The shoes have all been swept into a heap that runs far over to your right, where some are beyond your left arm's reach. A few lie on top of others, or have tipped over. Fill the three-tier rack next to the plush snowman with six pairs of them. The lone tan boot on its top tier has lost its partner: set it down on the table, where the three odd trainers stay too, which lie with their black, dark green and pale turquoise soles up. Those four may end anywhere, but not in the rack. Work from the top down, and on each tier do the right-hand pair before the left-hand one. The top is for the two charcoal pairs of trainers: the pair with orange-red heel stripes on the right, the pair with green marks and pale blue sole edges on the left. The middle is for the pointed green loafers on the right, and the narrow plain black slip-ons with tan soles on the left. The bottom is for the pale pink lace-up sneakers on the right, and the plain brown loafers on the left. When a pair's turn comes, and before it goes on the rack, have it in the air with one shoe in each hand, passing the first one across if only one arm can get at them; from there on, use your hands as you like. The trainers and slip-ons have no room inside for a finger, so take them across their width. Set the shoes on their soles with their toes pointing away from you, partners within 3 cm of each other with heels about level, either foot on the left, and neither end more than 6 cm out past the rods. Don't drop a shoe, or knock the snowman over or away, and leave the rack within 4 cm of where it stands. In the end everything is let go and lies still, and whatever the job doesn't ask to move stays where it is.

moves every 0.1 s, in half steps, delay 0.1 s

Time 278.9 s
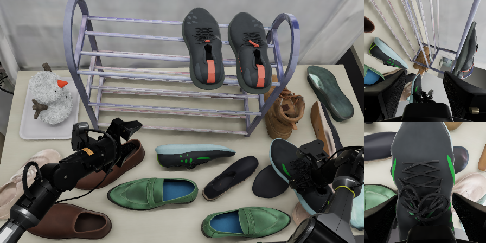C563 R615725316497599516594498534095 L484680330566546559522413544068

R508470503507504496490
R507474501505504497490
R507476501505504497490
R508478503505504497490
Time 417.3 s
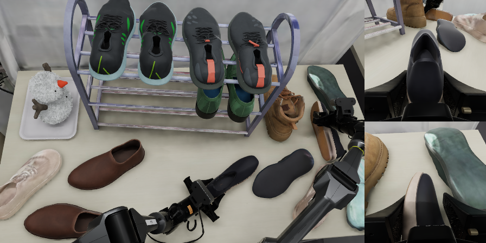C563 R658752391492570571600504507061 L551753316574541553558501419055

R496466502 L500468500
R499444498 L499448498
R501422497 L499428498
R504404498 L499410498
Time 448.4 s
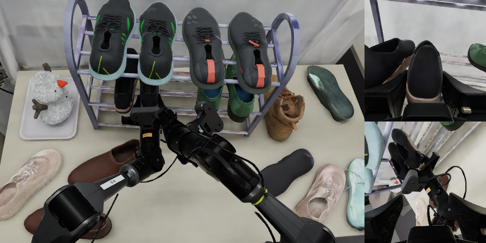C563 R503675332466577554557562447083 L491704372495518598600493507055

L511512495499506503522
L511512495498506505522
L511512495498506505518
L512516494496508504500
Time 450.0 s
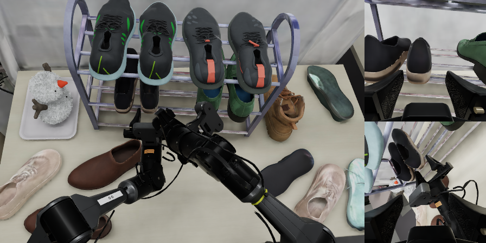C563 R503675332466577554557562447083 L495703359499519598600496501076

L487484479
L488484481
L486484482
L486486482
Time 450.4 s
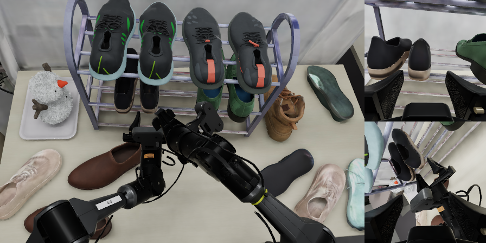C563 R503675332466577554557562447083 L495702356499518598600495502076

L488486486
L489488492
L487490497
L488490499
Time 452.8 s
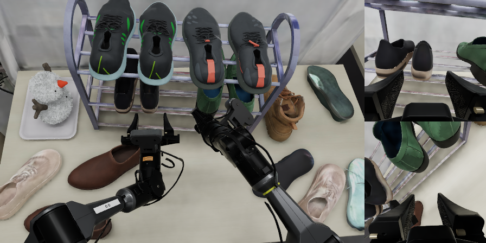C563 R535693343495585552569541440041 L494700354497517598600495504076

R566524516501502484500
R578530517500504482500
R556522514500502487500
R556522510500502487500
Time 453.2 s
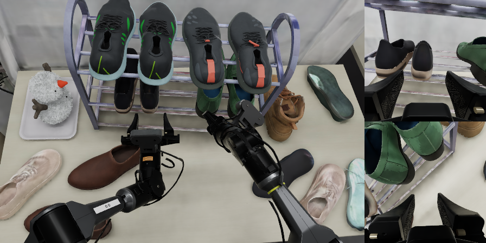C563 R546698344503587550571533438041 L494700354497517598600495504076

R566524507499502485500
R577528506498502483500
R582530503497502481500
R583530500495502482500
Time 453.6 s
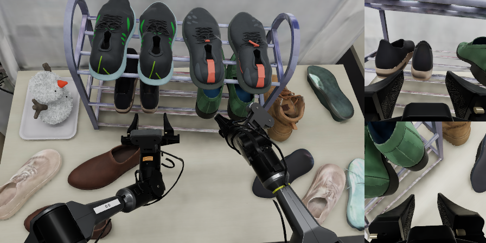C563 R557703343511588547572526435041 L494700354497517598600495504076

R572526501496502484500
R572524497496502484500
R578526494496502484500
R577524492496502484500
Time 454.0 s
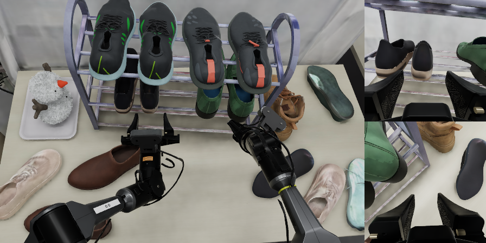C563 R570709341519589542572516433041 L494700354497517598600495504076

R579524492495502482500
R580524489495502482500
R584524484495502482500
R558516491498500487500
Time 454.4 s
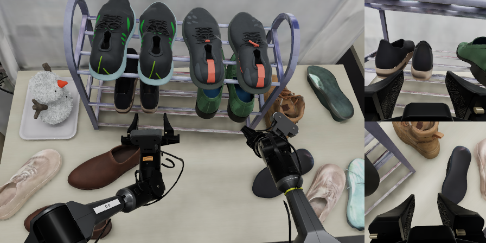C563 R583714338527589537572507431041 L494700354497517598600495504076

R558516486496500488500
R565518483495500487500
R578522476493500486500
R559516484496500488500
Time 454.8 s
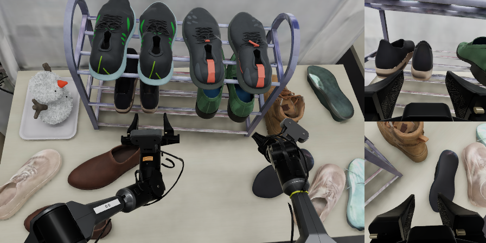C563 R593717334533588533571500430041 L494700354497517598600495504076

R557516480494500488500
R562518473494500488500
R573522463491500487500
R554516475495500489500
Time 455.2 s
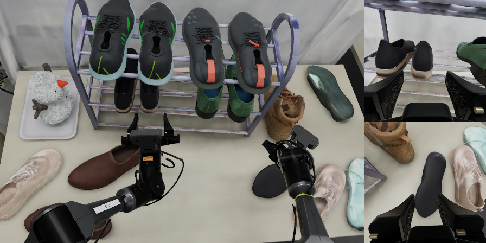C563 R603721328538588528570492429041 L494700354497517598600495504076

R553516471492500488500
R556518465492500488500
R566522453489500488500
R550516466493498490500
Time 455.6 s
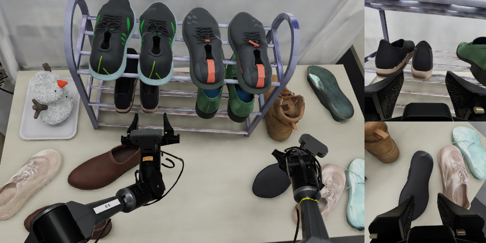C563 R612724321543588522569484429041 L494700354497517598600495504076

R546516463491498491500
R547518456490498489500
R554524443486500489500
R542516459491498491500
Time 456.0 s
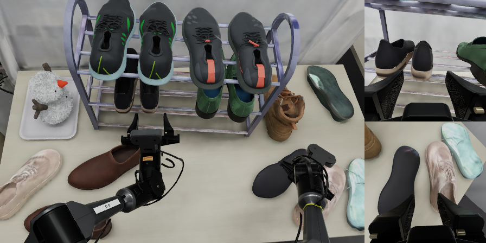C563 R619728313547587516568476431041 L494700354497517598600495504076

R538516456490498494500
R538518452490498494500
R538520447488498495500
R533518454488498495500
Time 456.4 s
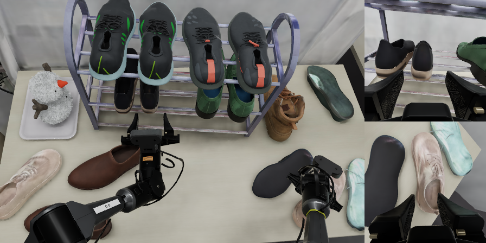C563 R625731304548587510567470432041 L494700354497517598600495504076

R526514462491498496500
R520512469494498496500
R516510474496498496500
R514508479496498497500
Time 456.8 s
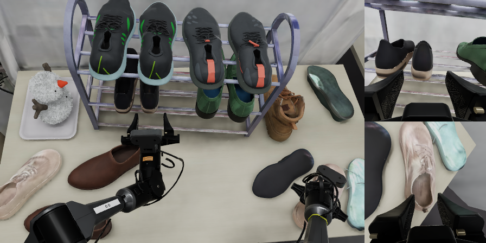C563 R628734297549587505567466434041 L494700354497517598600495504076

R513506482
R511504486496498497500
R509504487
R511504486
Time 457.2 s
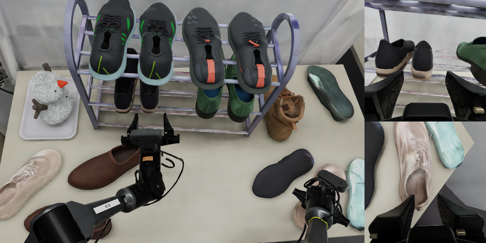C563 R629735294549587503567464435041 L494700354497517598600495504076

R512504487498500496500
R508502494
R506500499
R505500502
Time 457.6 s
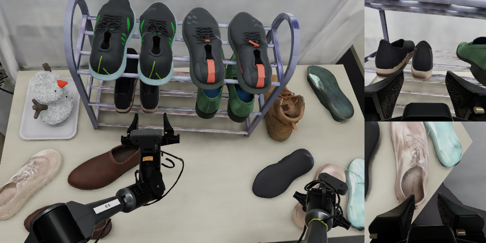C563 R630735292550586502567462436041 L494700354497517598600495504076

R505500502
R505500502
hold
hold
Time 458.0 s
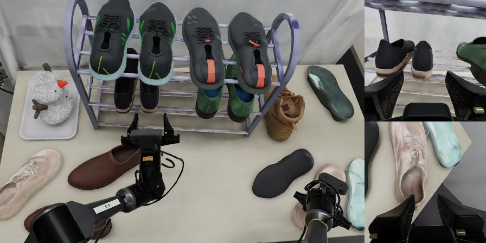C563 R630735292551586503567462436041 L494700354497517598600495504076

hold
hold
hold
R507516501499500503500
R514530502497502504500
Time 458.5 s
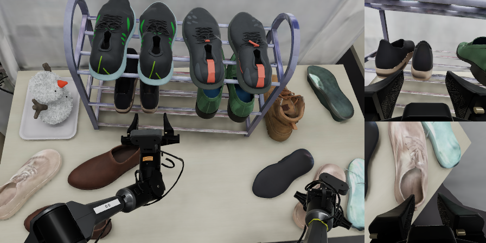C563 R631736292551586503567463436041 L494700354497517598600495504076

R521542503
R526546503
R526548503
R526546503
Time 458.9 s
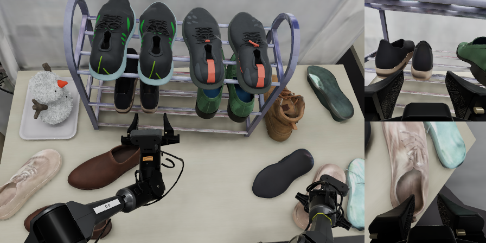C563 R635743292550587501567463436041 L494700354497517598600495504076

R523544502
R523540502498500501500
R519534502
R514530502
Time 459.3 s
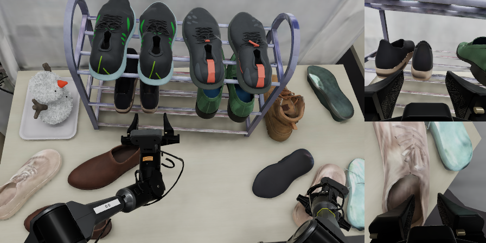C563 R639749293550586501566462436040 L494700354497517598600495504076

R506522499
R499518498
R496516496497500504460
R493514495497500504460
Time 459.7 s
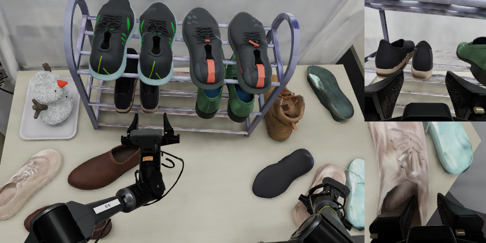C563 R640751293551586502567462435025 L494700354497517598600495504076

R496508496497500504476
R495506498497500504487
R495506498499500503487
R496506497499500503487
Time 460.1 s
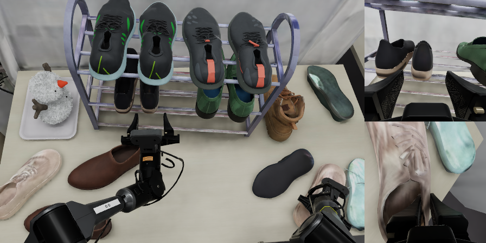C563 R640751293550586502567462436014 L494700354497517598600495504076

R496496497
R497488499
R497474499
R498462501
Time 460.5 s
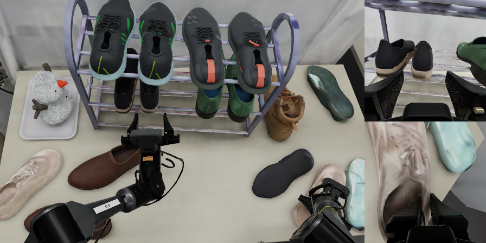C563 R640751293548588501567464435013 L494700354497517598600495504076

R503446501
R509430504502500495490
R515420512504500491490
R519418520510500488490
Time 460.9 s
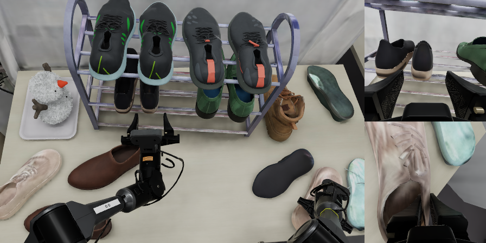C563 R637746289545589496569463438013 L494700354497517598600495504076

R520424521510500488490
R519436520511500490490
R518442518511502490490
R518444518511502490490
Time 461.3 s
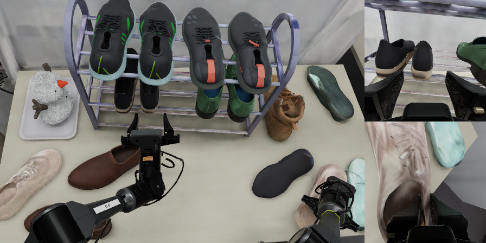C563 R637741290545589497569463438013 L494700354497517598600495504076

R518444518510500488490
R519444520510500488490
R519446520510500488490
R519446520510500488490
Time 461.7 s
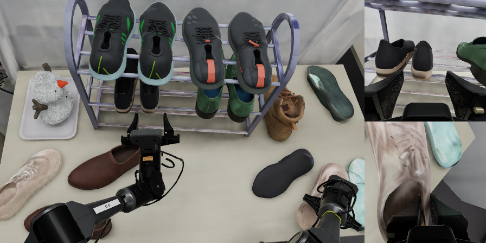C563 R637738290544590497569463438013 L494700354497517598600495504076

R519448520512500487490
R518454518512500487490
R518458518512502487490
R519460520510502488490
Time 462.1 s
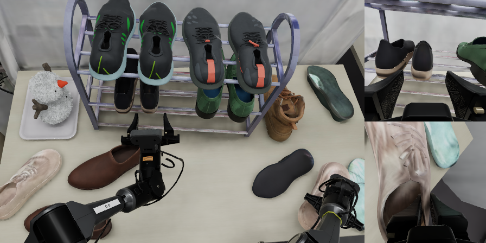C563 R637736290545589497569463438013 L494700354497517598600495504076

R519462520510502488490
R521462519512502487490
R521464519512502489490
R517468516511500490490
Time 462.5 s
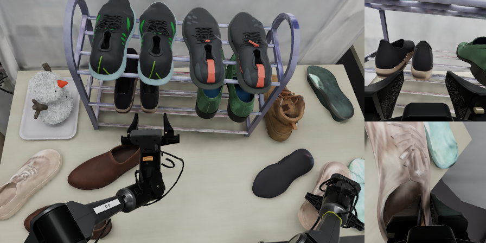C563 R638734291546589498568463437013 L494700354497517598600495504076

R511478512505500493490
R505490506
R504496503
hold
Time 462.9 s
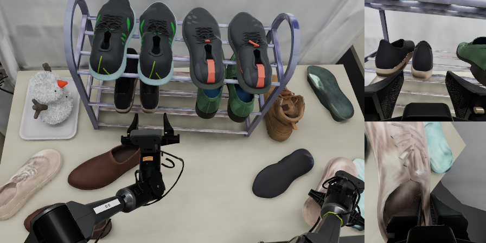C563 R639731292548587500567463435013 L494700354497517598600495504076

hold
L510496497499506494524
L520492495499510489524
L535486489498516483512
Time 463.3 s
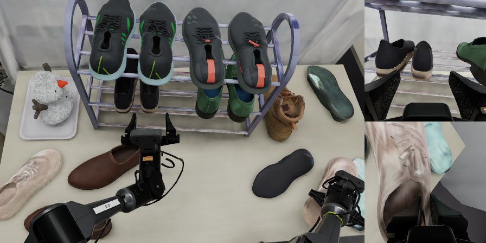C563 R640731292549587500567463436013 L494699354498518598600493503099

L545484486496522479500
L554480479496528475500
L558480477495530473500
L563480475493532472500
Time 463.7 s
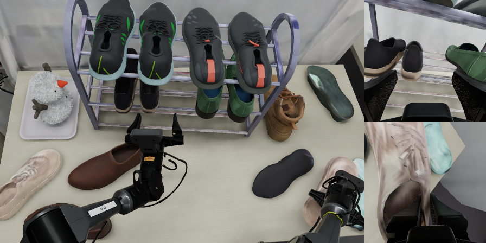C563 R640731292549587500567463436013 L500696352512518598598480492099

L566478471493534472500
R482500509502496504490 L566476467490536471500
R463500521501490506490 L567476464487536471500
R440498528499484512490 L562478462485536474500
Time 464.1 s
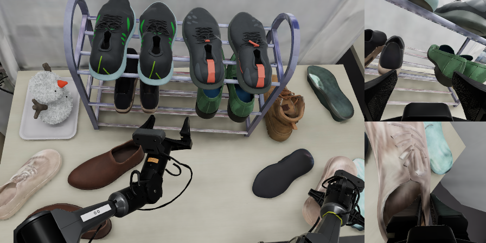C563 R638731294549587502568463437013 L509692348532519593590463477099

R424500532498482514490 L557482462484534477500
R429502525497484513490 L546486468486528482500
R425502520497484515490 L540488468486524485500
R418504519497482515490 L536490469486524485500
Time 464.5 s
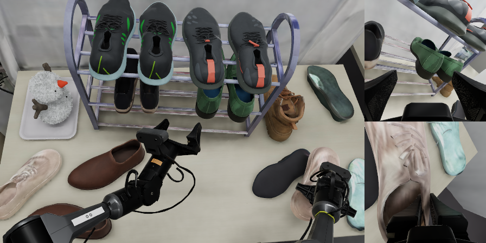C563 R627730300543590507577467445013 L517690343548522585580450468099

R412506516496480518490 L535488467484524486500
R408508513494478519490 L533488463482524487500
R405510508492476520490 L531490460480524488500
R407512502492478520490 L529490460481524489500
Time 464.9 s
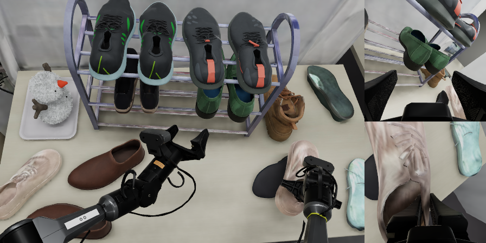C563 R613729304535593511585473455013 L522688337560525576571440463099

R407514498490476521490 L524492459477524489500
R406516496490476521490 L520494456473522491500
R419516491489480519490 L514496461477518494500
R419518490490480521490 L509498460474518497500
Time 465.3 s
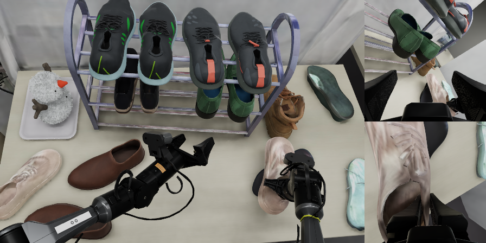C563 R599729306525596513592481467013 L526687330570531564563431465099

R411518489488478522490 L502500456470518499500
R427518488489480519490 L500500464473514500500
R423518490492480520490 L492502466474510502500
R417518491493480522490 L486502467473506505500
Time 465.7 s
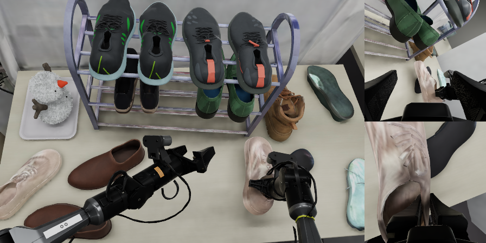C563 R587730307514598513597489477013 L525688323574540553561426471099

R415516492491480522490 L482502469473504505500
R411514492492480524490 L475506472472500507500
R409512492492480524490 L468508476474496511500
R405510494495478525490 L462508479472494512500
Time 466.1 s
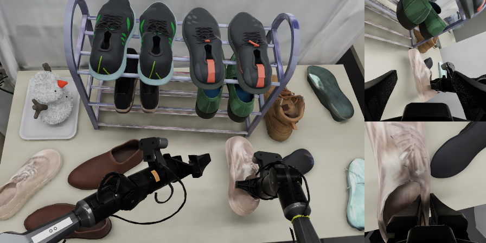C563 R573731307502599513599499488013 L521690318573551545563424483099

R432508494496484518490 L474502489482496509500
R432504499498486519490 L469502491484492508500
R424500505501484520490 L462504492483490511500
R411496509503482523490 L453504490479486513500
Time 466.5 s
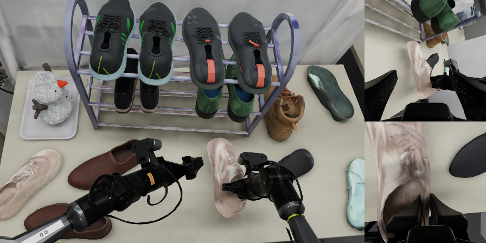C563 R562731306492599512600508496013 L516692315568560541568427494099

R403490511505484527490 L445506494480482514500
R402488509505484527490 L442504496483480515500
R403486507505484527490 L439502499485478514500
R404482506505486527490 L438500502487476513500
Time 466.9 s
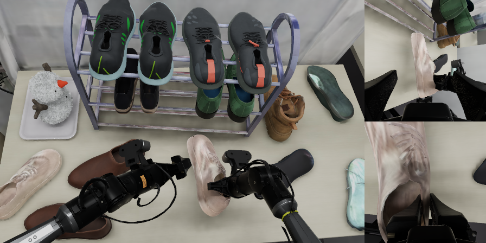C563 R547728308478597514598521505013 L507693313558570541574433509099

R403480504505486527490 L437498503488474513500
R403478504505486527490 L436498506488472513500
R404474501505488527490 L436496506491472513500
R405472499505488527490 L434494507493470513500
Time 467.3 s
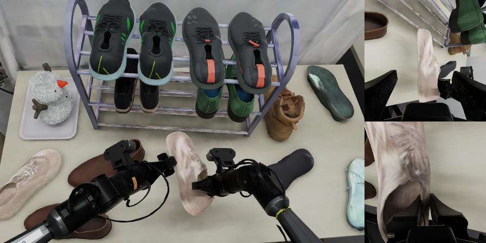C563 R532725308465593514594533512013 L497694313547577543576440524099

R406470496505490527490 L435492508495470512500
R407468493505490527490 L439490508496472509500
R413468492505492527490 L445490507496474509500
R422470492504494525490 L454488507497478508500
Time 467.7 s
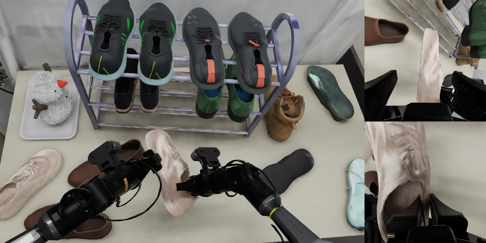C563 R518720306453587514588545518013 L488693313536581547575445538099

R436476494502496521490 L463490507498482505500
R446478496502496517490 L476490505500488504500
R455480496501496515490 L487492505501494502500
R462482497502496513490 L491492505
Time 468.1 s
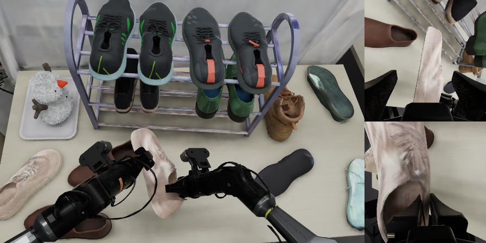C563 R510716305445583513583552520013 L484693313531582548573447543099

R468486498501498511490 L496492504
R470488499503498510490 L496494504
R473488500503498510490 L496494504
R473488500503498510490 L496494504
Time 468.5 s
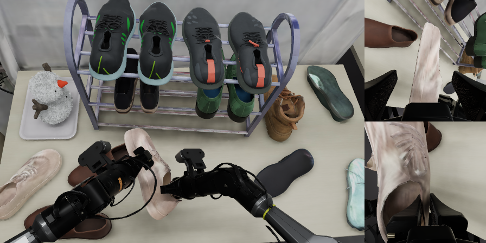C563 R506715304443581513581554521013 L484692313531582548573447543099

R473488500501498511490 L497496504
R476488501502498508490
R481490503502498508490
R486492503503498505490
